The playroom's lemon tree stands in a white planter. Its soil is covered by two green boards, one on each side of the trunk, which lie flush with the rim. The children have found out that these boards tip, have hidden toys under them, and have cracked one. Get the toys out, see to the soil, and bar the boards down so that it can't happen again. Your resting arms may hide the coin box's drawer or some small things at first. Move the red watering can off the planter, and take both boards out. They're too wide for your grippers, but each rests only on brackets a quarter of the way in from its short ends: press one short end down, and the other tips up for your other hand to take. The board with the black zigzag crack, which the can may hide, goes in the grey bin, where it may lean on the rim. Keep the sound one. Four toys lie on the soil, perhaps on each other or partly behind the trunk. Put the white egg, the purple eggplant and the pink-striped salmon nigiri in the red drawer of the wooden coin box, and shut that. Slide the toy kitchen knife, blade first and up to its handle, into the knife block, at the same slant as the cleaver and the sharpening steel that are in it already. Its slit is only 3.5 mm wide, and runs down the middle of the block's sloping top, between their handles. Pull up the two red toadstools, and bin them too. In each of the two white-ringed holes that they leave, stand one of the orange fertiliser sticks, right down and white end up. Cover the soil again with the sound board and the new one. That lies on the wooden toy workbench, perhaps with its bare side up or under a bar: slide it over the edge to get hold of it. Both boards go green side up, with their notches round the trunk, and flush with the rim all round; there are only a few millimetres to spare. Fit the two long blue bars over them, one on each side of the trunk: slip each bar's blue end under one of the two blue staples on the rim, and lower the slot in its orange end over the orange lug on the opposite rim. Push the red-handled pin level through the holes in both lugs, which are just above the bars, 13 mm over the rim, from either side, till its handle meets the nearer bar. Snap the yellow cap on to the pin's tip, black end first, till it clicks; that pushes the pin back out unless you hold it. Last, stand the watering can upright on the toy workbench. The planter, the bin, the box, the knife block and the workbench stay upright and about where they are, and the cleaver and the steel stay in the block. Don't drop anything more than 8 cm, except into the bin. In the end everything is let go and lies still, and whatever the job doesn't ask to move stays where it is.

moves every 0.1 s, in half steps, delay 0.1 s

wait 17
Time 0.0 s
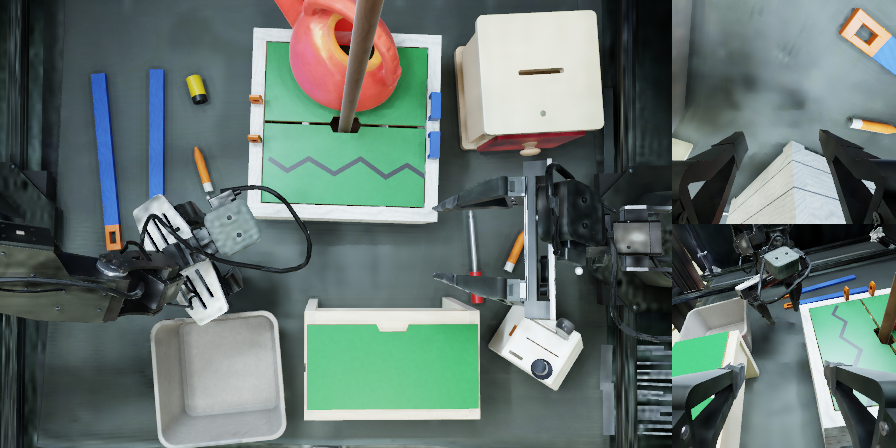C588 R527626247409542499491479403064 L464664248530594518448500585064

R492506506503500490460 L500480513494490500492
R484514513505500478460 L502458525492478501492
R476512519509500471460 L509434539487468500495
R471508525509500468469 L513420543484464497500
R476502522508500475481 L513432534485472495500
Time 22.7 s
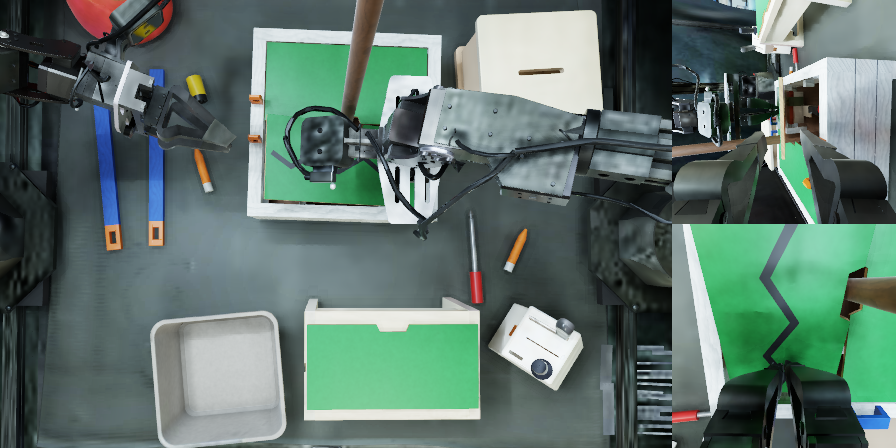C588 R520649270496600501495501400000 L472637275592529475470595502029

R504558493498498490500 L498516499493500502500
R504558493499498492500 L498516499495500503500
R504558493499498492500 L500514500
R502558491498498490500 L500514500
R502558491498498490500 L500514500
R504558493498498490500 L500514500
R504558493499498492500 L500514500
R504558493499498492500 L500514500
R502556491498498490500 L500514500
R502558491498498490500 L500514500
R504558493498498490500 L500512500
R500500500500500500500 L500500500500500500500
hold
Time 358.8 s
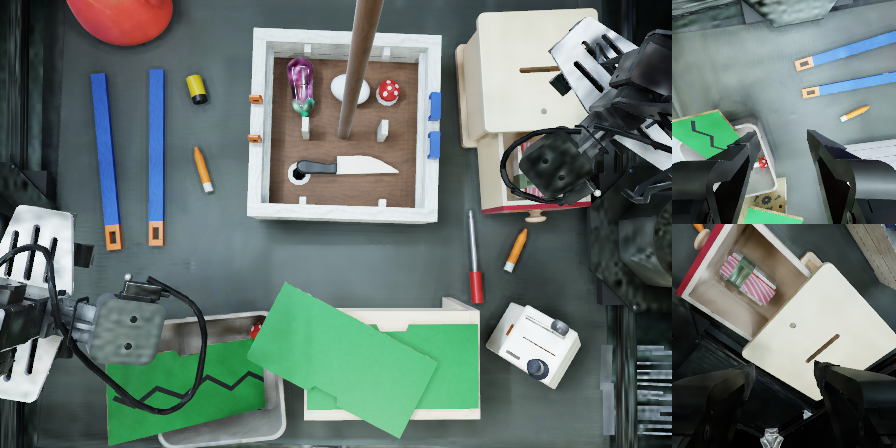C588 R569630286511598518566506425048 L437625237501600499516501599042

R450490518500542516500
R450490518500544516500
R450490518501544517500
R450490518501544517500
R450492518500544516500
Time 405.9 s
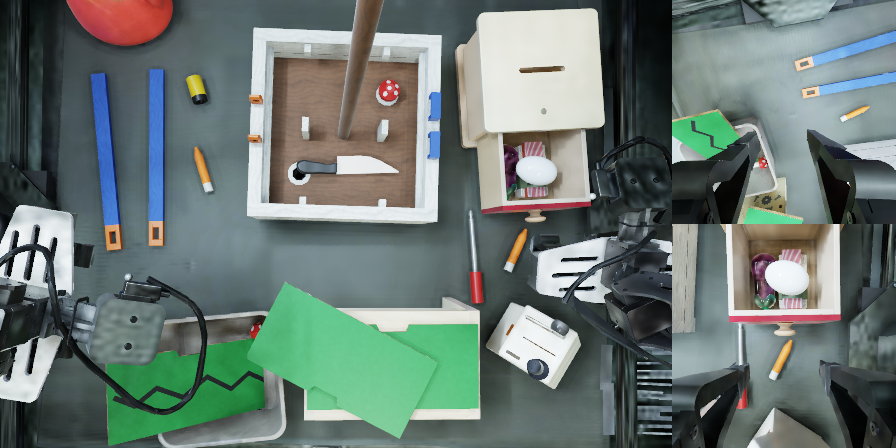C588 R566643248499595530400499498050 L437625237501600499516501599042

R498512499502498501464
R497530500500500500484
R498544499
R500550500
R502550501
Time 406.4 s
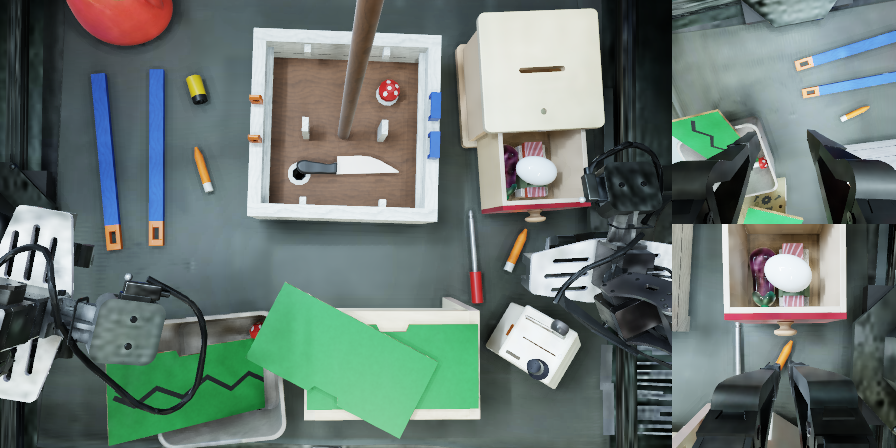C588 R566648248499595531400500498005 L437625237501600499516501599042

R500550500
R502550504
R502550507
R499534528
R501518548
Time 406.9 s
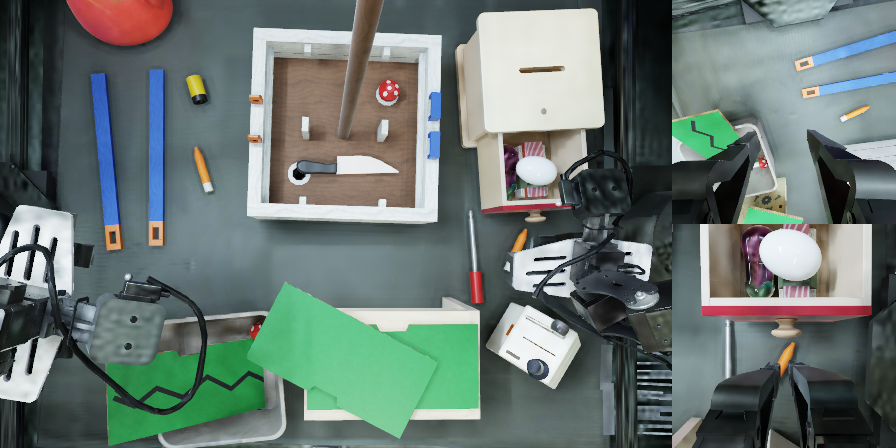C588 R566658248499595531400500497005 L437625237501600499516501599042

R500506561
R499502562
R498500564
R499500565
R499498560
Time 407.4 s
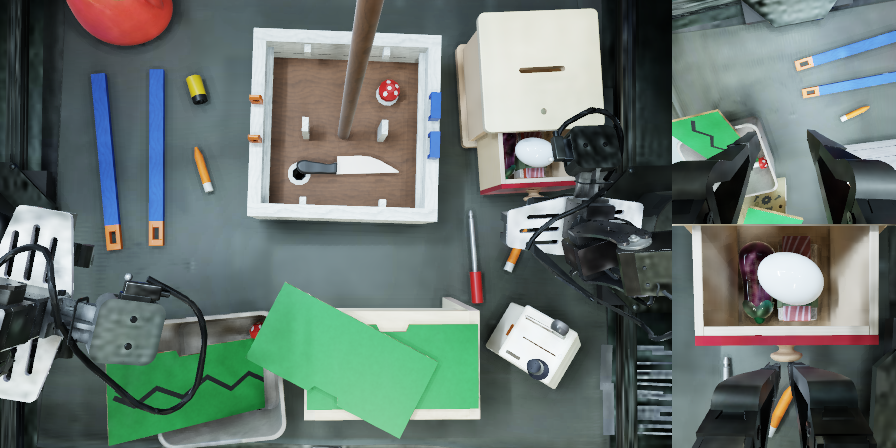C588 R566660261499595531400500497005 L437625237501600499516501599042

R500500555
R501500545
R499498538
R498498533
R498498530
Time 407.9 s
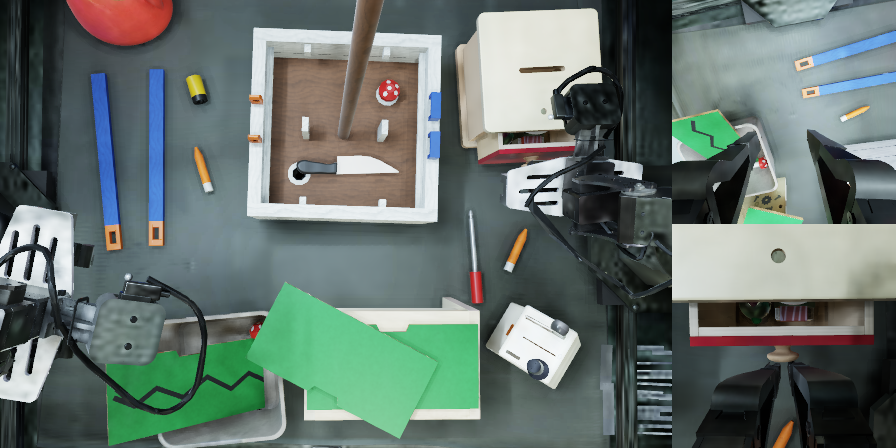C588 R566660271500595531400500498005 L437625237501600499516501599042

R496498526
R493498523
R492498519
R490496518
R490496518
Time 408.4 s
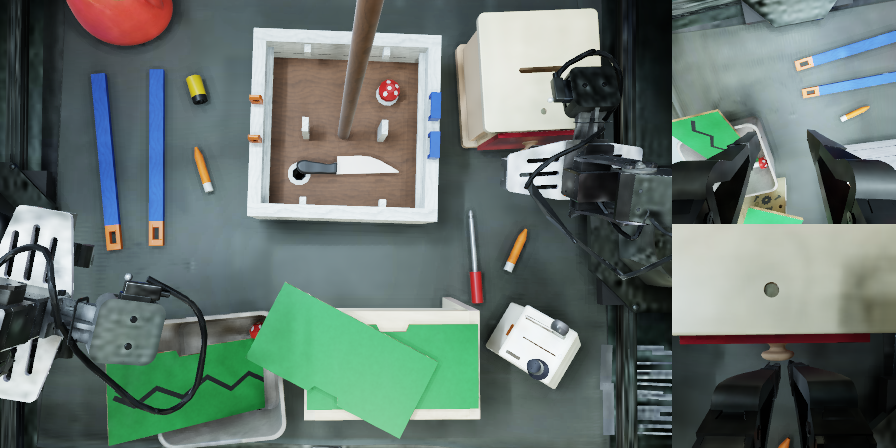C588 R567661275500595530400501498005 L437625237501600499516501599042

R490496518
R490496518
R490496518
R490494512
R489494509
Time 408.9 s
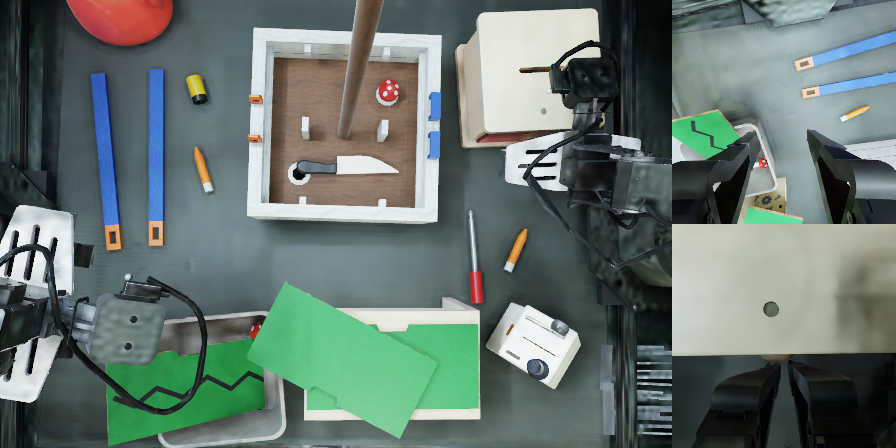C588 R567662278501595530400501498005 L437625237501600499516501599042

R489492507
R489492507
R489492507
R490494505
R492494506
R490492505
R490494505
R492494506
R492494506
R492494506
R490492505
R490492505
R493496505
R495496503
R495496503
R493496505
R495496503
R495496503
R495496503
R495496503
R495496503
R495496503
R495496506
R495496509
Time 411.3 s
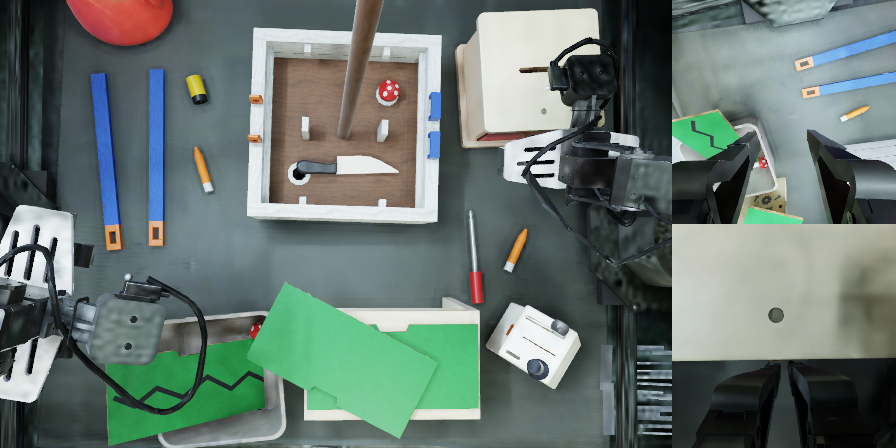C588 R566661278500595531400501498005 L437625237501600499516501599042

R498498509
R498498509
R498498509
R498498509
R499498507
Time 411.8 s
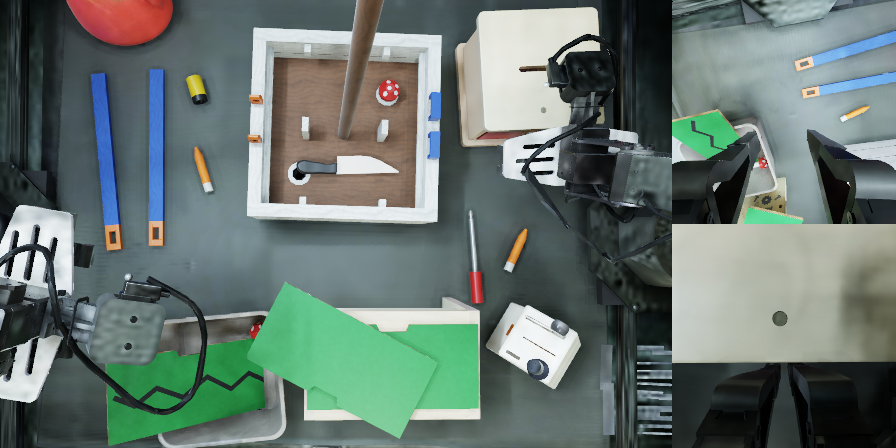C588 R565661279499595531400500497005 L437625237501600499516501599042

R500498506
R500498506
R500498506
R500498506
R500498506
R500498506
R499498504
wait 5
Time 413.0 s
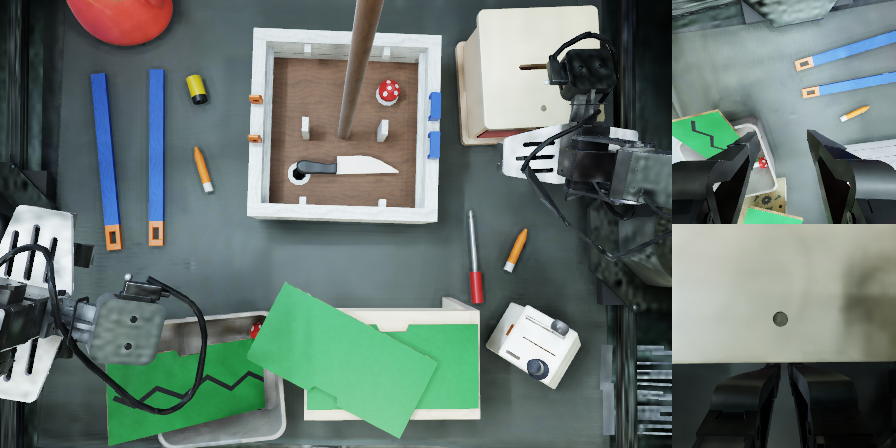C588 R565661280499595531400500498005 L437625237501600499516501599042

hold
hold
R502482483502500501540
R503466466502500501540
R494450458499496502529
R487446454497490500510
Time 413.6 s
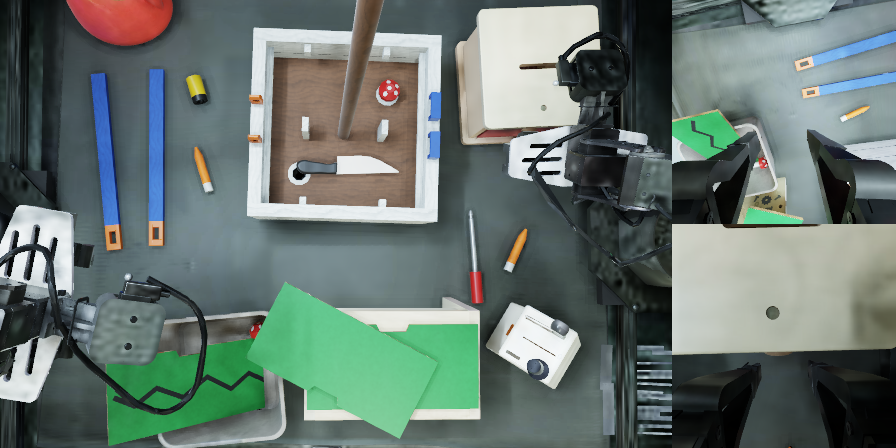C588 R566657278500595532400500499041 L437625237501600499516501599042

R474444475498482499500
R464442493500474497500
R459442505498472496500
R458442509497472497500
R458442512497474497500
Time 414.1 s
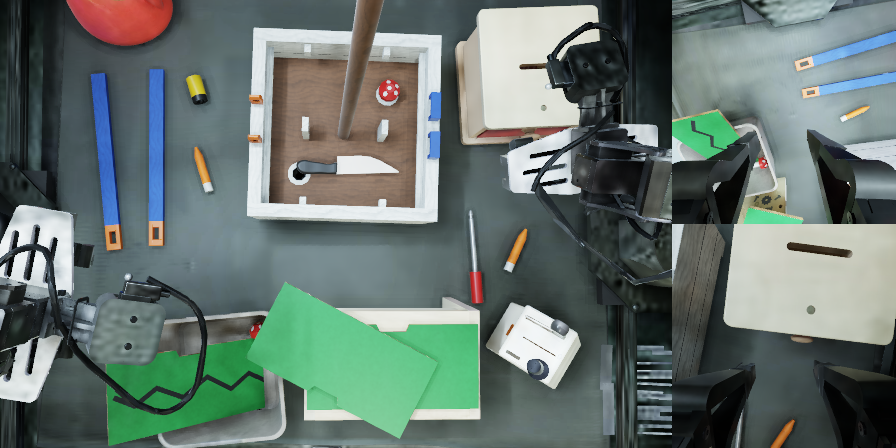C588 R560645276497595532402503483047 L437625237501600499516501599042

R457442510497476497500
R457442510498474496500
R455442509498474496500
R457440510497474497500
R457440510497474497500
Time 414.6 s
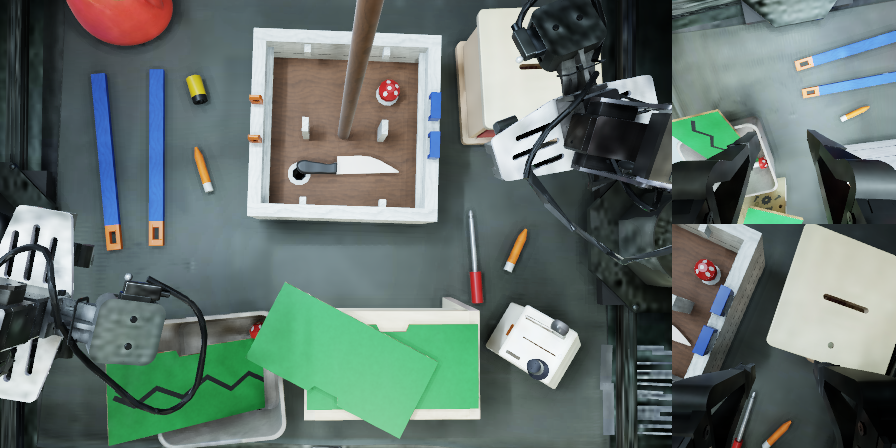C588 R551632281494595531407506463047 L437625237501600499516501599042

R450448512497470497500
R446458514497468497500
R444490516497466497500
R443516514497466497500
R442534516497464497500
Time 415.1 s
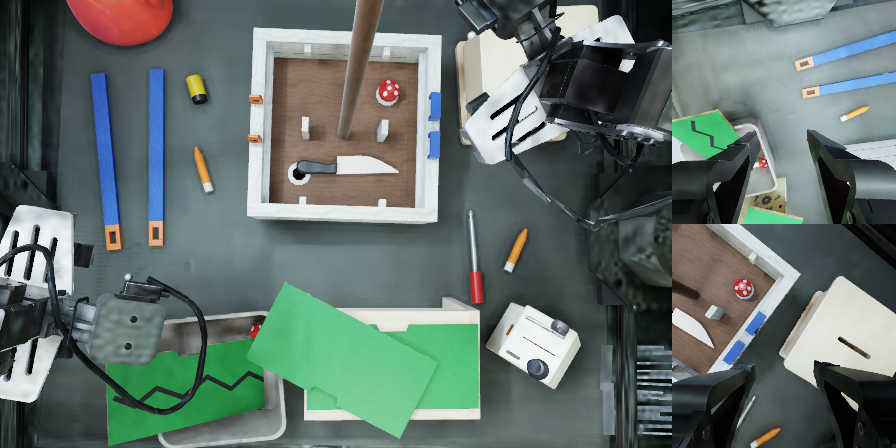C588 R541625286492596528419510442047 L437625237501600499516501599042

R440536515498464499500
R442536516498466499500
R441534513498466499500
R444530513497470500500
R450526510497472500500
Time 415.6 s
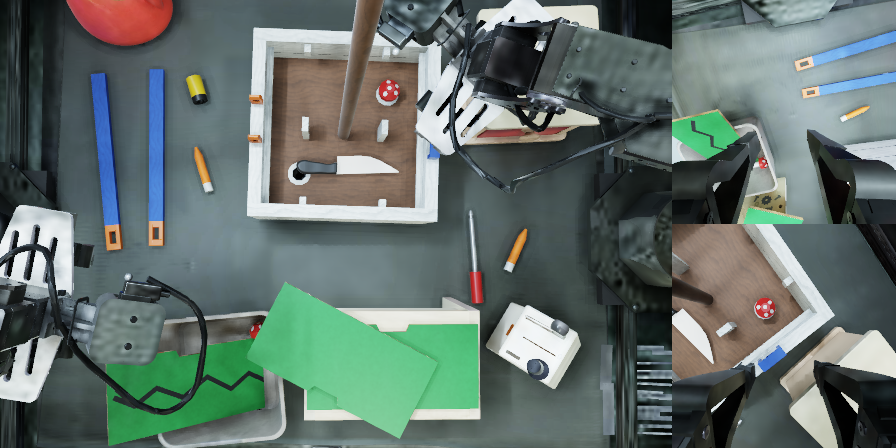C588 R530634291489596525438514423047 L437625237501600499516501599042

R458518506497478500500
R461514503499480502500
R469514500497486503500
R474516499497490503500
R481516497499494504500
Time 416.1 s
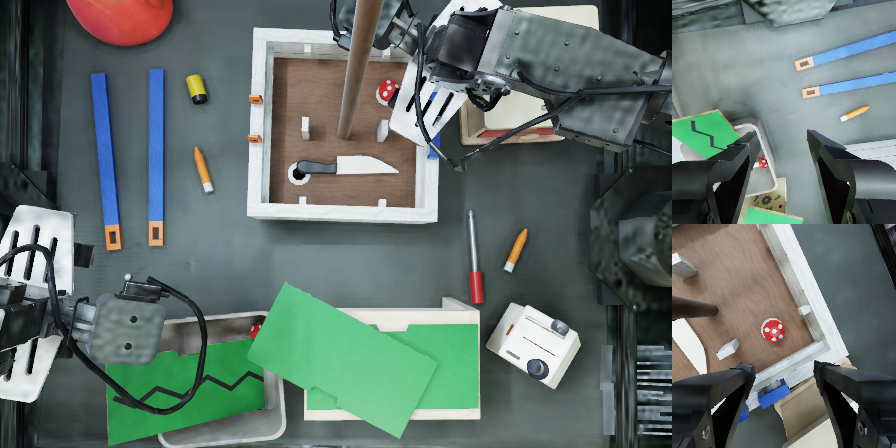C588 R524641294488597523451515414047 L437625237501600499516501599042

R485516495
R488516492
R494518492
R499518492
R499516492
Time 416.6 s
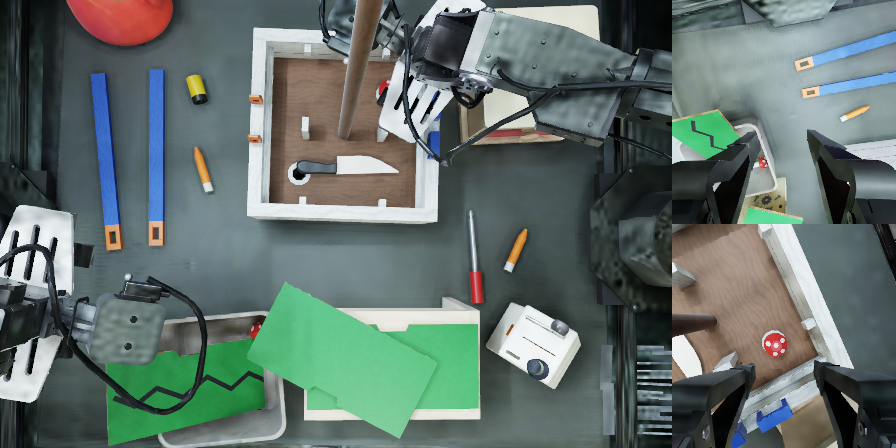C588 R521644296486596523452514414047 L437625237501600499516501599042

R501516490
R500516487
R498516487
R498516487
R500510487
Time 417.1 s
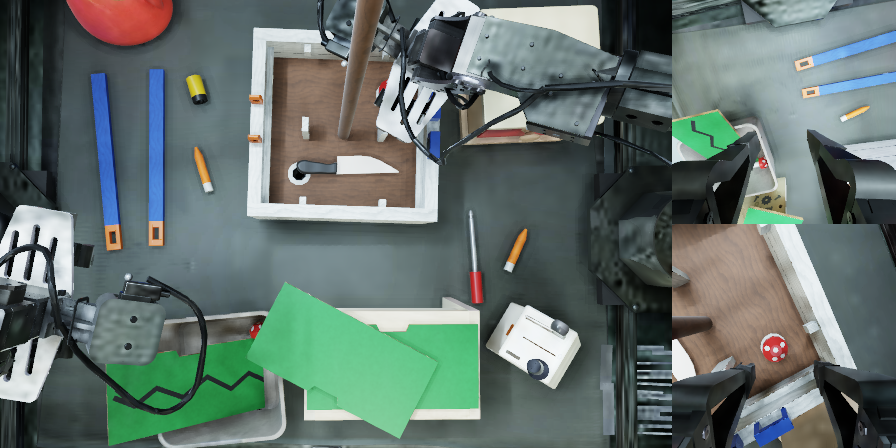C588 R521648296486596523452514413047 L437625237501600499516501599042

R502506486
R502502486
R502502486
R502500486
R502500486
R502500486
R502500486
R502500486
R499498489
